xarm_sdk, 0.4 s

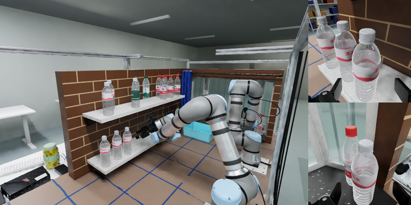R 51 -848 211, -56 -71 -43, -78 62 0, 87. L 686 236 259, 67 62 -42, 68 -74 0, 88. Camera -125 1032 774, 61 -76 -22, -78 -62 0
right.set_servo_cartesian([51.2, -848.0, 210.6, 180.0, -64.4, -128.5])
right.set_gripper_position(846)
left.set_servo_cartesian([685.9, 236.4, 258.9, -179.5, -65.2, 42.3])
left.set_gripper_position(850)

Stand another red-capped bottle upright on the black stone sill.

right.set_servo_cartesian([141.9, -878.9, 229.2, 179.8, -62.0, -114.3])
left.set_servo_cartesian([686.0, 236.4, 258.7, -179.5, -65.2, 42.3])
